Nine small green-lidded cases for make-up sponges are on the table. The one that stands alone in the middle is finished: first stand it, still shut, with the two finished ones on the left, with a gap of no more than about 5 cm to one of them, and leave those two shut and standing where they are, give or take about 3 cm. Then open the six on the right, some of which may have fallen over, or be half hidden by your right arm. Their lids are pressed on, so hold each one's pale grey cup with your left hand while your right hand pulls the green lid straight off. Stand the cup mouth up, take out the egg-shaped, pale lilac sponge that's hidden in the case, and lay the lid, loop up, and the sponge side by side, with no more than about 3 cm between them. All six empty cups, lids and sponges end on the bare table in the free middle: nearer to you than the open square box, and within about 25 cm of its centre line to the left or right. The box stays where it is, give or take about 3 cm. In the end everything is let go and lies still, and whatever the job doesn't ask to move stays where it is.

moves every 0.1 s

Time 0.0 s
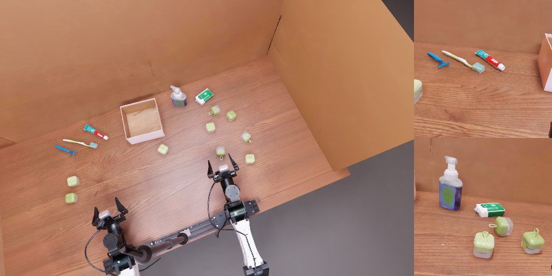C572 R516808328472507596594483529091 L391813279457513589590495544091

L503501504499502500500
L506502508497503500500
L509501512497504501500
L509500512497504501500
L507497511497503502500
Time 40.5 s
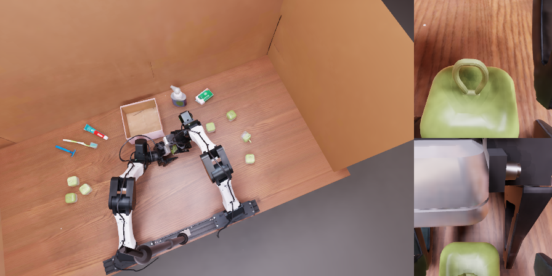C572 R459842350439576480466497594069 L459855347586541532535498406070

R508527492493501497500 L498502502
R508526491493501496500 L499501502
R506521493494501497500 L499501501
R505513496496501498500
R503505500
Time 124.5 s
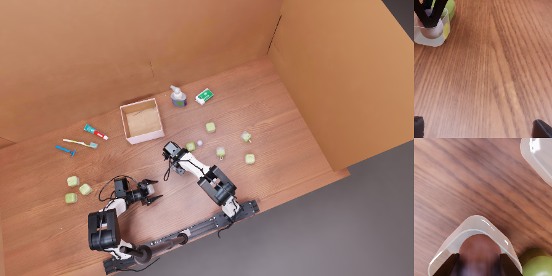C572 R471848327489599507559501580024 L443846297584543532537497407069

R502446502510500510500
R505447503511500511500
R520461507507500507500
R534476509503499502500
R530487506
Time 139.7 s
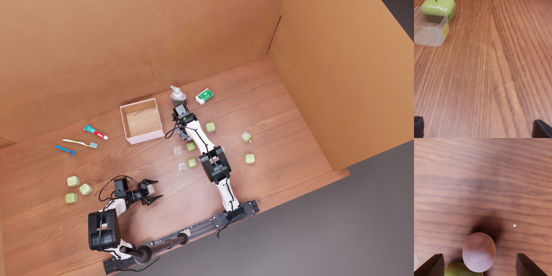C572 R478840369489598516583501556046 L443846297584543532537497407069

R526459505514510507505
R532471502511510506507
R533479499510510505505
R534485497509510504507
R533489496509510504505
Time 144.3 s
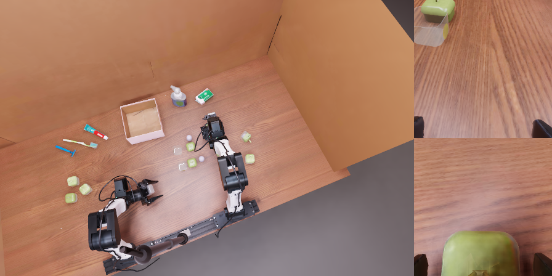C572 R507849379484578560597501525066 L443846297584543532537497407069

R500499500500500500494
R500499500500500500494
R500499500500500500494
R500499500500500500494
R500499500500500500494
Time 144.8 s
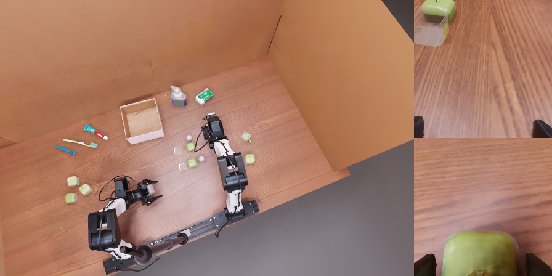C572 R507849379484578560597501525055 L443846297584543532537497407069

R500499500500500500494
R500499500500500500494
R500499500500500500494
R500499500500500500494
R500499500500500500494
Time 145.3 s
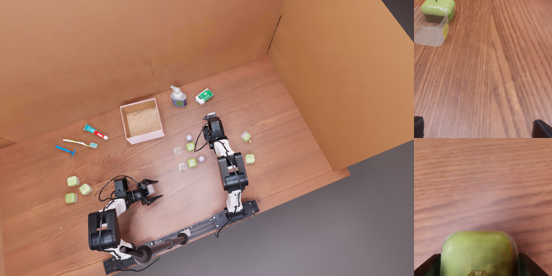C572 R507849379484579560597501525046 L443846297584543532537497407069

R500499500500500500494
R500499500500500500495
R500499500500500500495
R499485506502500500507
R497471511504500501500
R496461517507500502500
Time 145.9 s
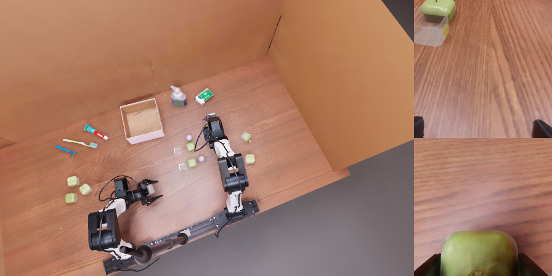C572 R508847378484580558597501525046 L443846297584543532537497407069

R493450516508492502500
R492446509507485501500
R487452497507478501500
R481459489508474501500
R476467480507472500500
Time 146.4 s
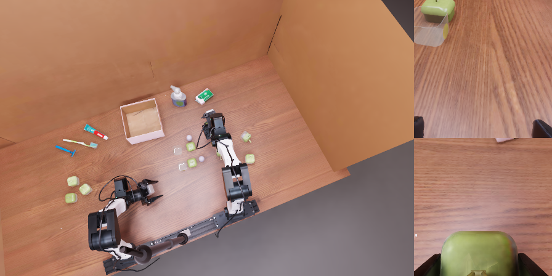C572 R505832376472578557591502542046 L443846297584543532537497407069

R475473472505471500500
R475484464503471499500
R475493459501471499500
R480499469501477499500
R478501468501476500500
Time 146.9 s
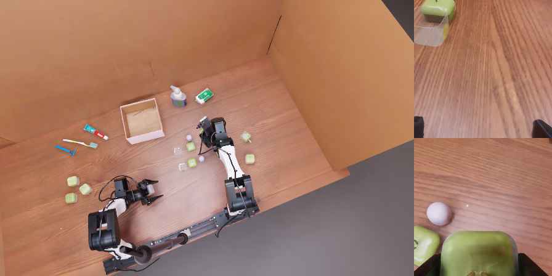C572 R499827363458578547575502566046 L443846297584543532537497407069

R477502464500475500500
R480502470501479500500
R479502470502478501500
R478504465501477501500
R481505469500480500500
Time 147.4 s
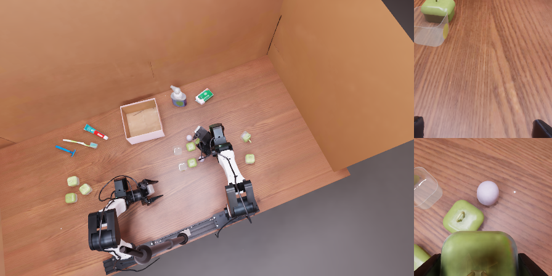C572 R493828351448579533558503582046 L443846297584543532537497407069

R478502468501478501500
R477500465502475501500
R474500458502472502500
R473498458503470502500
R473499458502470502500
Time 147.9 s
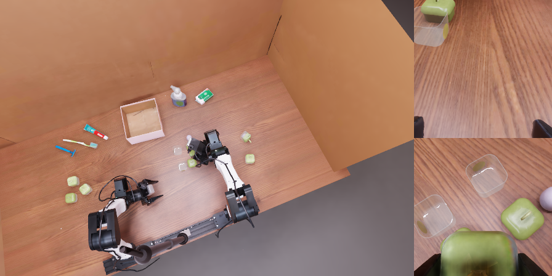C572 R486828336441579516532505595046 L443846297584543532537497407069

R473499458503470503500
R475500459503470503500
R477501459502471503500
R478505460502471503500 L506502502
R478508460502471503500 L512505504
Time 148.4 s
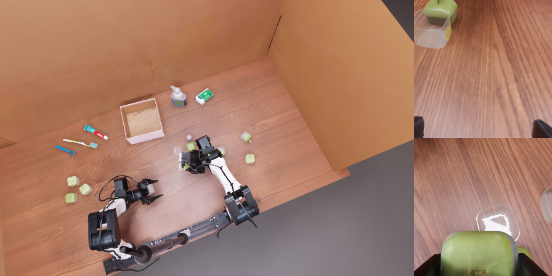C572 R478829321439579496498504600046 L443845299584542534537500407069

R480518461501471503500 L517508504499499499500
R483527463500471503500 L520514500495499498500
R487537470499476502500 L521520497491498498500
R489542476499481502500 L521522497490498499500
R491542483499488502500 L522522499490497499505
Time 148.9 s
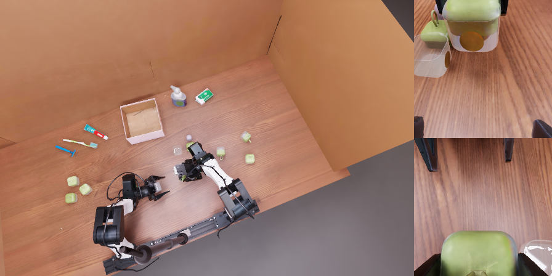C572 R472839311441578481471501596046 L452846303586538534534507406070

R492542486498492501500 L522523500491497500500
R495530488497495500500 L514521497490496500500
R498518488496496500500 L514522498489496500500
R498509491497497501500 L515521501491496501500
R497507493497497501500 L517521502492497501500
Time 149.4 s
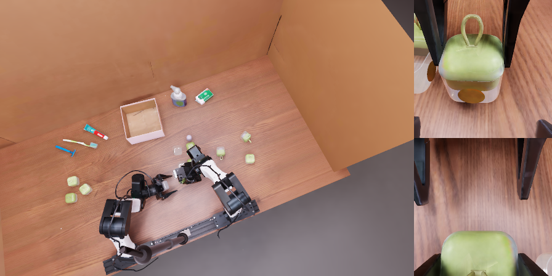C572 R471846310441578479468501595046 L460850304586539533535503406074

R497507493497497501500 L512517503494497501500
R497507493497497501500 L509514506495496501500
R498505494498497501500 L508511508496497501500
R499503495 L509511508497497501500
R499501498 L508510508498497501500
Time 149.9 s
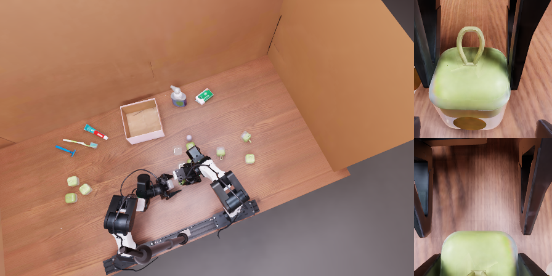C572 R471848308441577476466503594046 L465853305586540533535501406074

L507510507497497501500
L507510507497498501500
L507509508498498501500
L504509506498498501500
L502508505498498501500
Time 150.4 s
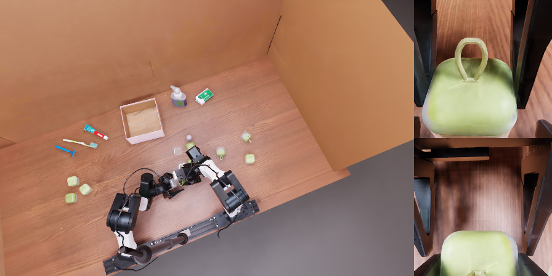C572 R470848308441577476465503594046 L468854306586540532535500406074

L500508504498498501500
L500507504
L500508504
L500508504
L500506502
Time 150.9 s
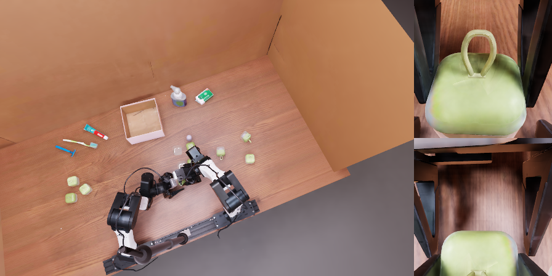C572 R470848308441577476465503594046 L468855307585541533536499407074

L500503501
L500502501
L499502500
L499502500
L499502499
L499502499
L499502499
L499502499
L499502499
L499502500
L499502500
L499502500500499501460
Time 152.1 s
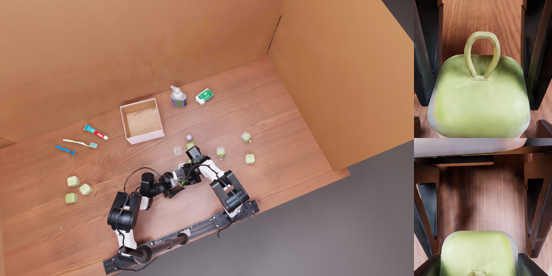C572 R470848308441577476465503594046 L468855307585541533537500407064

L500502500500499501460
L500502498499500500479
L500501498499500500489
L500501498499500500489
L500501498499500500489
R494490501501499504500 L497511495496498502490
R488480503502499508500 L493521492493496505490
R483470504502498513500 L491529489489494506490
R478460505503497516500 L489537486487493508490
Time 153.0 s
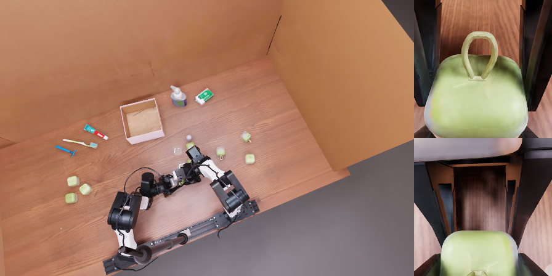C572 R470848309441577476465502594046 L468855307585541534537500407043

R479455507503497519500 L487541486486492509490
R479451509503497522500 L485546484484491511490
R482449511503496524500 L485545484484491511490
R483448512503496525500 L485545484484491511490
R482448511504495524500 L484545484485491512490
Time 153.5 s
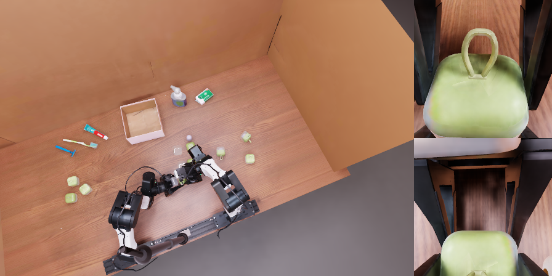C572 R472847309440576476466503594046 L470855308586540532536498407043

R478449510504495524500 L483544484486491512490
R477449510505495524500 L481544483486491512490
R476450510505496523500 L481544484486491512490
R476451506505496518500 L484535486490493510490
R476453502505497513500 L486528489492494508490
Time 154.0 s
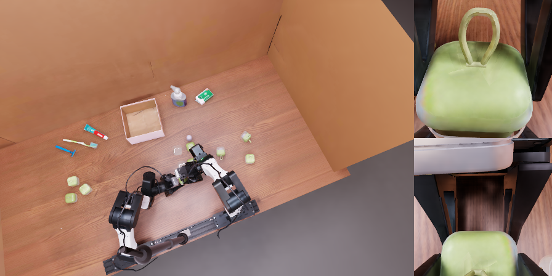C572 R470842310435573476465499594046 L470855308586540532536499407043

R477459500504498509500 L488522490494495507490
R488481494 L489522490493495507490
R503501492496502495500 L490518491494496505490
R507503494496502493500 L491514492495496504490
R508502496498503492500 L492512492496497504490
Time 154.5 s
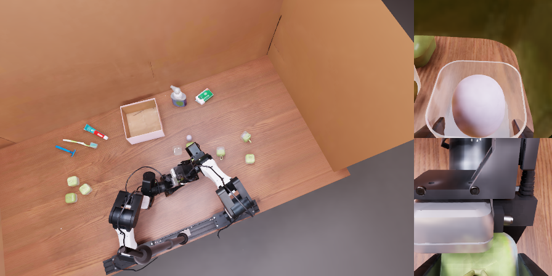C572 R466834309433570475462497593046 L470855308586540533536500407043

R507502500500503492500 L493510492496497503490
R508502500501503492500 L493508492497498503490
R508503501501503491500 L494505493498498502490
R509503501501503491500 L495503494499499501490
R507503502501502493500 L495503493
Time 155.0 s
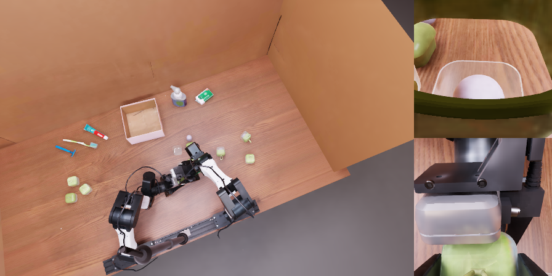C572 R468834308437573474463501593046 L470855308586540533536500407043

R505503502501502495500 L495504493
R504503502502502496500 L495504493
R504503502501502496500 L495504493498499502490
R504503501501502496500 L495504493
R503503502501502496500 L495503493
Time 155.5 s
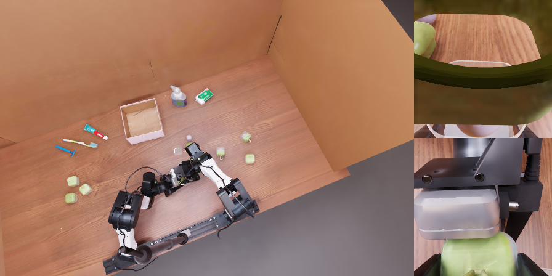C572 R469834308438575475464501593046 L469855308586540533536500407043

R503502501501502497500 L496503494
R502501500 L496502495
L496503496
R501502499 L497502498
R501502499 L498502499
